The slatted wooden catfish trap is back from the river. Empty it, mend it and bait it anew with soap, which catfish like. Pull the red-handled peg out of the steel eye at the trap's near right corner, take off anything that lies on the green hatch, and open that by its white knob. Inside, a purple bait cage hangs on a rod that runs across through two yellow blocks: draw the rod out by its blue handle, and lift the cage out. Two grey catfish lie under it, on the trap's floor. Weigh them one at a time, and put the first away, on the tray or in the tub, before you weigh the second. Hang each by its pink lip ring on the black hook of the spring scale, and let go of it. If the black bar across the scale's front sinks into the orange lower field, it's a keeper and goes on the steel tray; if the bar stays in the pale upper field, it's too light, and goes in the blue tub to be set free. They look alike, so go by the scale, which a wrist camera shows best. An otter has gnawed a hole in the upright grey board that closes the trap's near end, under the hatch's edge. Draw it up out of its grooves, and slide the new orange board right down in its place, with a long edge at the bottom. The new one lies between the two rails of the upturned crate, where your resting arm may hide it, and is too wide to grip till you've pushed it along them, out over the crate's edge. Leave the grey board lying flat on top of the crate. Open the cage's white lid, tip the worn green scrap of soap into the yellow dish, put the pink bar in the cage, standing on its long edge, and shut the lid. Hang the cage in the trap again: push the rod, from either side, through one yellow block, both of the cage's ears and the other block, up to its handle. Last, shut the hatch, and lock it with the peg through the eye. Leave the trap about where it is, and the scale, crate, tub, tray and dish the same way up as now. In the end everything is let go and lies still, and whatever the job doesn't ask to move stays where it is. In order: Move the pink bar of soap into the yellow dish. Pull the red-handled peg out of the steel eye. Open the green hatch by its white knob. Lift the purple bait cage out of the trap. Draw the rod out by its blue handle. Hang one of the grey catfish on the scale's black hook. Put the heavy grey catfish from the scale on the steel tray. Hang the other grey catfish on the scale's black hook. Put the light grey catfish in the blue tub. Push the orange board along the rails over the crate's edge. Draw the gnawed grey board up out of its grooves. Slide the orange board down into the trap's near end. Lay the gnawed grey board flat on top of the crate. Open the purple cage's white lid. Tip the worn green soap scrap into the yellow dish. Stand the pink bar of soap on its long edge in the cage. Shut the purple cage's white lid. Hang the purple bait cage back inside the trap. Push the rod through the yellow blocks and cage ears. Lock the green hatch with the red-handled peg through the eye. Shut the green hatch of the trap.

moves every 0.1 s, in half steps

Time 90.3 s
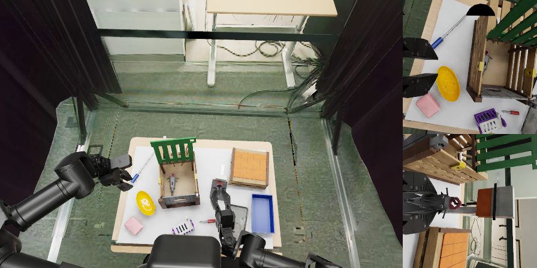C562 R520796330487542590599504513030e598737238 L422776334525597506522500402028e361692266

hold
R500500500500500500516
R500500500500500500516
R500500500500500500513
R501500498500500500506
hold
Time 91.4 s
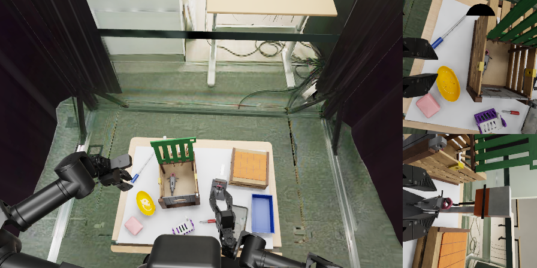C562 R520794329487542590599504512044e599736237 L422776334525597506522500402028e361692266

R503492469
R502494473
R502494479
R501496481
R502496484
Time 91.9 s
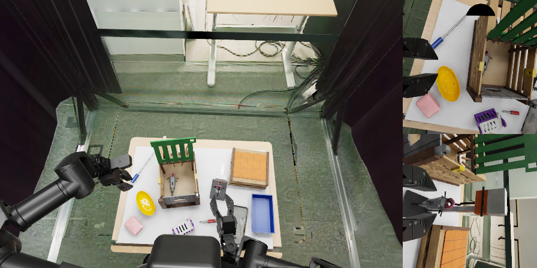C562 R521792324487542590599504513044e601734235 L422776334525597506522500402028e361692266

R502498484
R502496484
R501498486
R499500491
R500502496
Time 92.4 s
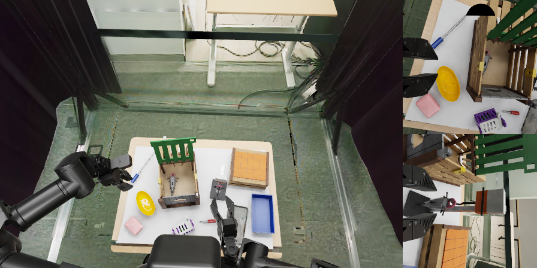C562 R521791321487542590599504513044e601734234 L422776334525597506522500402028e361692266

R500502496
R500502496
R500502496
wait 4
R499518514515506499500
R497536529531512497500
R494554526529514496500
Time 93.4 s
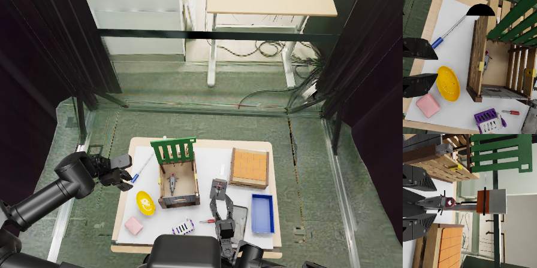C562 R521793324491530595600502509044e596739233 L422776334525597506522500402028e361692265

R495550528527514497500
R500534534518508498500
R502522539507504498500
R502506544
R500504545
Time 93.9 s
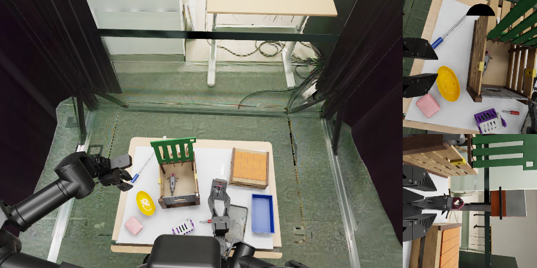C562 R520801333497518598600500503044e582748235 L422776334525597506522500402028e361692265

R502502529500502500460
R504498512500502500460
R501500503500500500465
R501500503500500500471
R501500503500500500471
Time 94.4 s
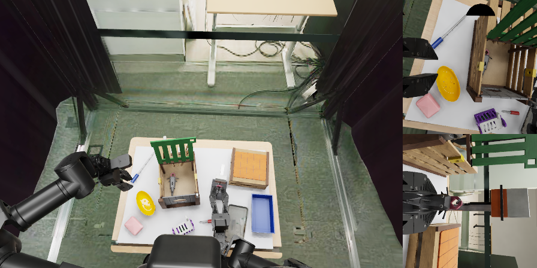C562 R520801335497518598600500503030e582748236 L422776334525597506522500402028e361692265

R501500503500500500471
R500484500493500502490
R500468496486500503490
R498454493483500504490
R498454493483500504490
R497458486486500503490e530480490
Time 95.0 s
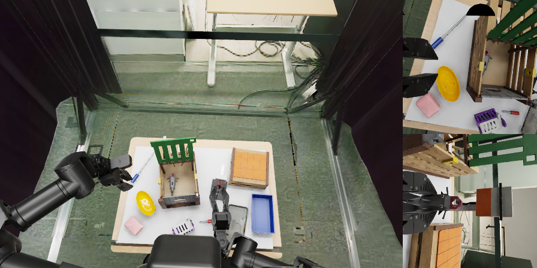C562 R519794333497531595600502503030e590743236 L422776334525597506522500402028e361692265

R495464479489500502490e523486485
R495474468490500505490
R494478466492500503490
R493480463489500502490
R490482464489500502490
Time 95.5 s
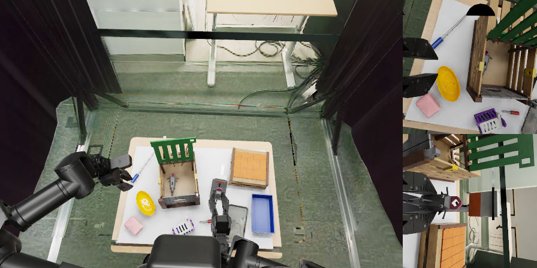C562 R518789325496540592600504502030e594740233 L422776334525597506522500402028e361692265

R493484474493500502490
R493490478493500502490
R495490479493500502490
R496490483493500502490
R497494486495500502490
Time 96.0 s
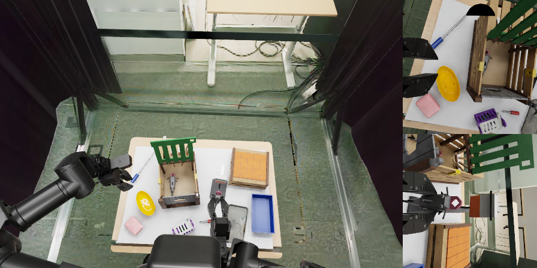C562 R517786319496546589600506502030e596738232 L422776334525597506522500402028e361692265

R496492488495500502490
R497492486
R496490488496500500490
R497496490
R499496497
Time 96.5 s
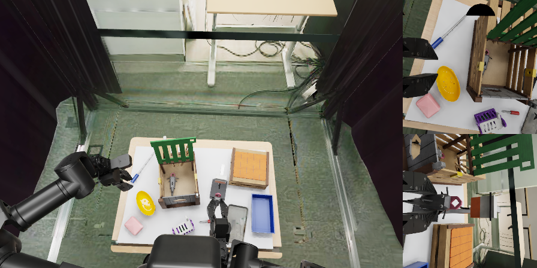C562 R516784316496549587600507501030e598737232 L422776334525597506522500402028e361692265

hold
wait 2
R514502486484502502490
R527504474467504502490
R533496476465504501490
R532490483467504502490
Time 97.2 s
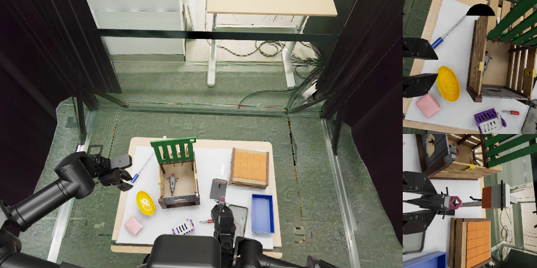C562 R521787309497569572600508497030e602733234 L422776334525597506522500402027e361692265

R532496483465504501490
R531498486467504502490e518478515
R531502491468504500490e513482516
R531510491466506500490
R529514496467506502490
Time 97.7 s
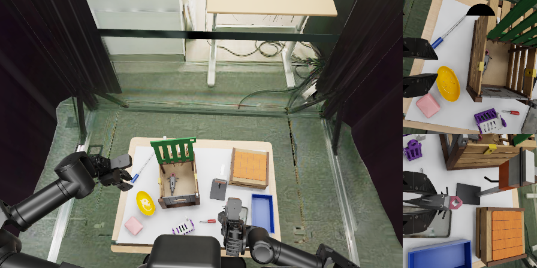C562 R528790302497590544599507491030e606728240 L422776334525597506522500402027e361692265

R529520498467506502490
R530526501466506500490
R527530502466506500490
R525530503468506500490
R525530501465506501490e497490542
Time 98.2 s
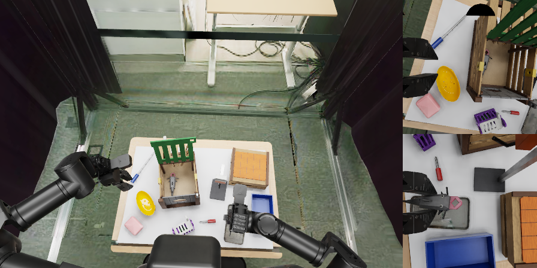C562 R535798299497599511599504484030e606726247 L422776334525597506522500402027e361692265

R524532499465506501490e495488547
R526532499466504500490
R520548497470504499490
R514556501478504500490
R505540498487502501490e492496527
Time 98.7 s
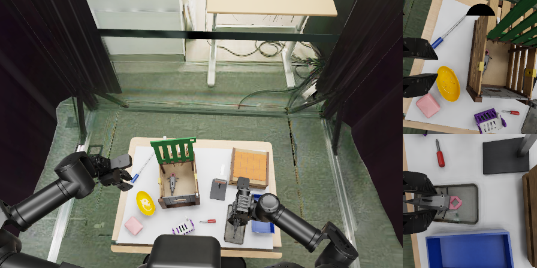C562 R540808297497599486598500481030e603726255 L422776334525597506522500402027e361692265

R502532501e498490523
R504534506
R504534501
R498528499
R498522499
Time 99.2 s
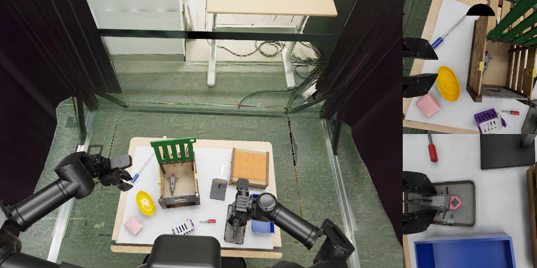C562 R540816298496599484598500480030e602726258 L422776334525597506522500402027e361692265

R499518497e497494514
R500516500e499492514
R505514504
R501516503
R497516501
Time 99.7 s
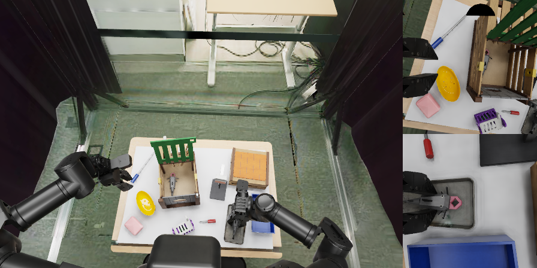C562 R540821297497599484598500480030e601726260 L422776334525597506522500402027e361692265

R498510499
R500504500498500499514
R500500500498500499513e501494509
R497500501499500502511
R499500502500500500505
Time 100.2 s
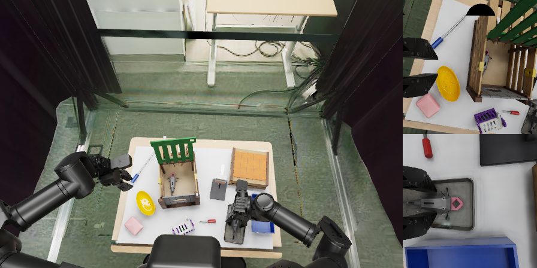C562 R540822297496598483598500480041e601725261 L422776334525597506522500402027e361692265

hold
hold
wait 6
R500454500
R500408500
R490386513507498503500
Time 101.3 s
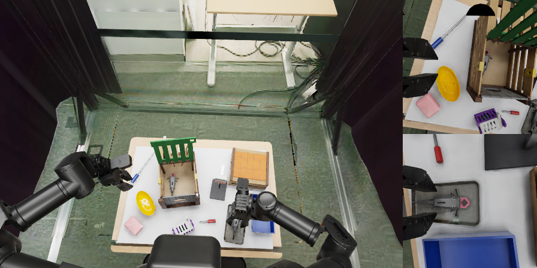C562 R540813296497598481598499480042e603723260 L422776334525597506522500402027e361692265

R483388517511496504500
R461402523513492505500
R443416531514492503500e494480538
R432438532513492505500e481486548
R439456530511492504500
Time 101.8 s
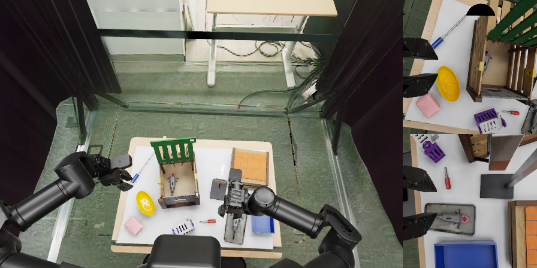C562 R528790302495600492599504486042e603717267 L422776334525597506522500402027e361692265

R440466526509494504500
R459478516506496502500
R457478516506496502500e482482540
R449474521507496503500e476476551
R440464528510492502500
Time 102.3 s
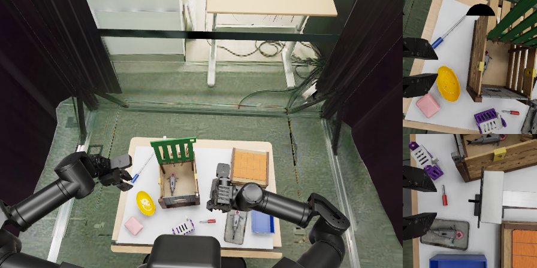C562 R515783308493600497599507490042e597716277 L422776334525597506522500402027e361692265

R461478517506494500500
R459480518506496502500
R449476525507496503500e470474544
R436470531509494504500e462466554
R468480522506496500500
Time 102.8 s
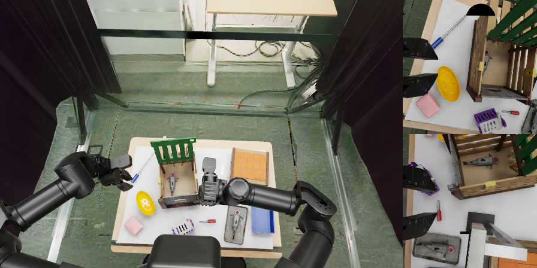C562 R503777313491600503599509494042e588712287 L422776334525597506522500402027e361692265

R463490522506496502500
R449494532507496503500e461476539
R439490536509494504500e455466545
R447496544511494500500
R446506546510494502500
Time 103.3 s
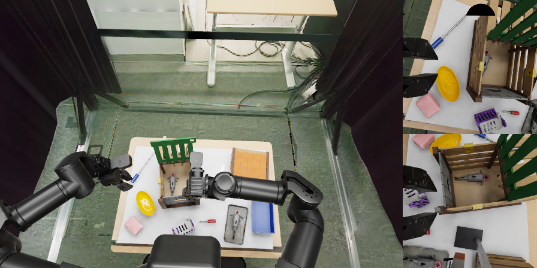C562 R490776322489599509599512499042e579708295 L422776334525597506522500402027e361692265

R445510543507494503500
R446514546508496501500e450474530
R445516547510496502500e448472529
R451516550510494502500
R469512529506496500500
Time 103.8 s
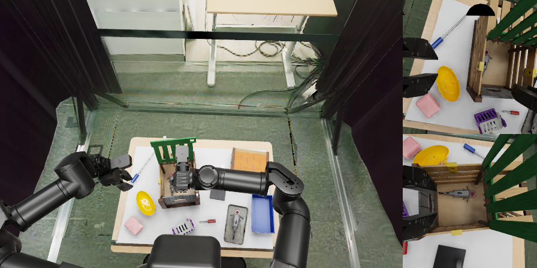C562 R477779333486598515599514504042e566705301 L422776334525597506522500402027e361692265

R469518529506496500500
R459526540507496503500
R456528541507496503500
R469544529509498505500
R482564519510500508500
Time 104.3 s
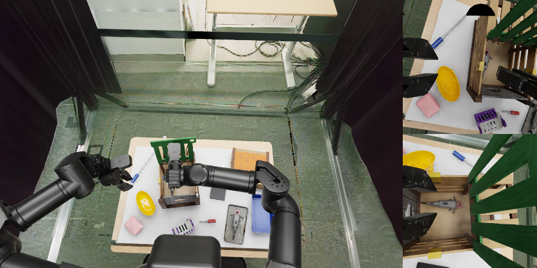C562 R467787342481595523598518508042e558707302 L422776334525597506522500402027e361692265

R494572510507502505500
R497546503
R496534500501500503500
R494534504
R498538499502502501500
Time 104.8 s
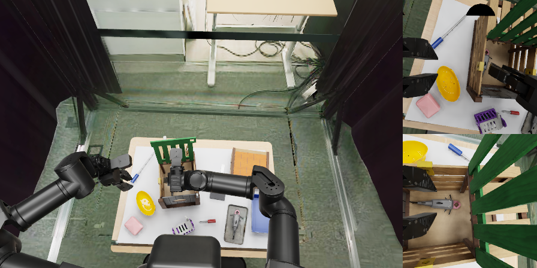C562 R466798343479594526598520508042e557712300 L422776334525597506522500402027e361692265

R496530499
R497526497
R498520499
R497516501501500503500e499518491
R497516501e500520489
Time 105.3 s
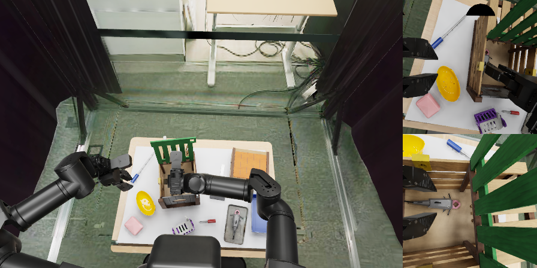C562 R466804344478594527598520507042e555716299 L422776334525597506522500402027e361692265

R497516497
R497514501
R496508500
R498504499
hold
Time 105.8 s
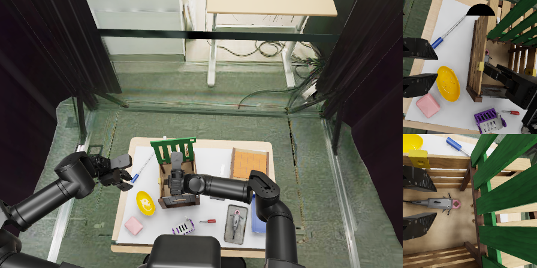C562 R465806344478594527598521507042e554718298 L422776334525597506522500402027e361692265

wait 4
R492526505501502503500
R486552509502506507500
R492556503499506504500
R500546500
R499536502
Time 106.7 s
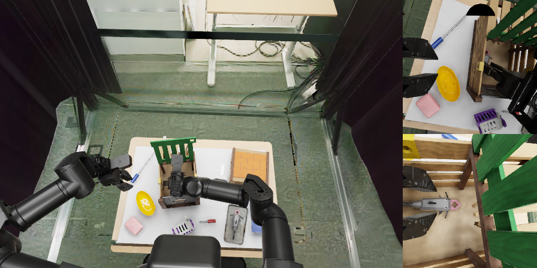C562 R463816346476593528597524504042e550722296 L422776334525597506522500402027e361692265

R501536498e489522485
R501522498500500500460e494518487
R499506497499502502460
R497498501499502502468
R499498502500502500472
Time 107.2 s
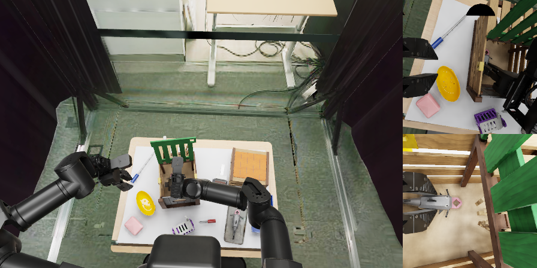C562 R463820345476593528597524505029e549724294 L422776334525597506522500402027e361692265

R499498502500500500472
R499498502500500500472
R504458500
R508418497
R511394500
R514394497
R510398497e540484503
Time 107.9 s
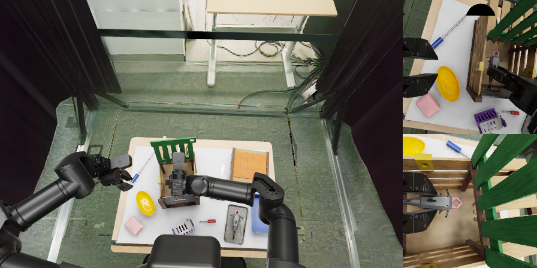C562 R467801343477593528597523504029e558719296 L422776334525597506522500402027e361692265

R502396501e528484505
R497394503
R498394506
R497432507
R498474506
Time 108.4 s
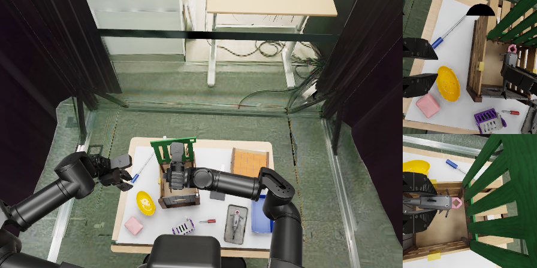C562 R466780343476593528597524505029e562714298 L422776334525597506522500402027e361692265

hold
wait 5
R512478479514502501490
R523458457530504501490
R531466437532500500490
R536476435530500499490
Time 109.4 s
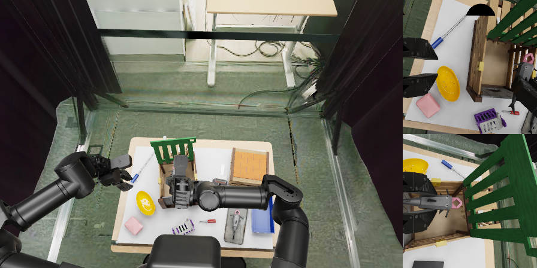C562 R472772336477585548597522506029e570717294 L422776334525597506522500402027e361692265

R526490456517500500490
R529500458517500500490
R549496463526502499490e542510474
R541508454518500498490e537508476
R544508459520500499490
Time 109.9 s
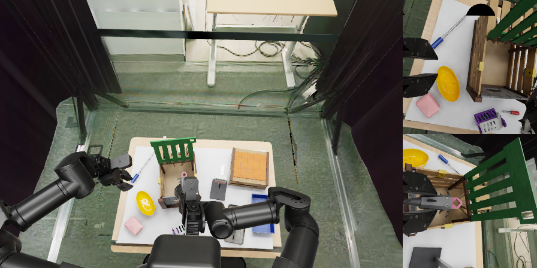C562 R482769328478573565597521509029e579721288 L422776334525597506522500402027e361692265

R551504457524502499490
R550512455516502498490
R546514458520500499490
R556512460528502500490
R545520462516502498490e539530433
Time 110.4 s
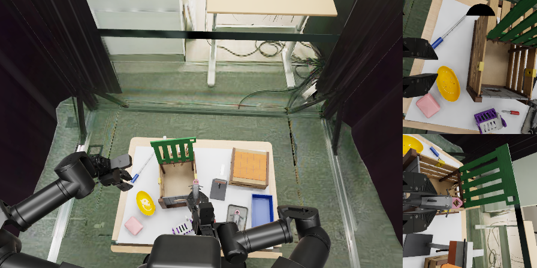C562 R494769320479556580598518512029e588725277 L422776334525597506522500402027e361692265

R545526466516502498490e539532423
R554522472530504501490
R564544469531504497490
R558552473527502496490
R536538484514502497490e516518437
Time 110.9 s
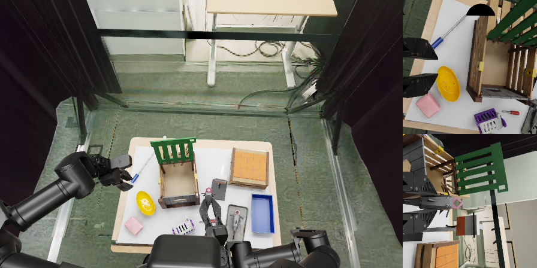C562 R507775314482534592598514514029e596731260 L422776334525597506522500402027e361692265

R528534489514502497490e509522437
R532526495520504499490
R531534493516502498490
R519522495513500499490
R514518501511500500490e496514466
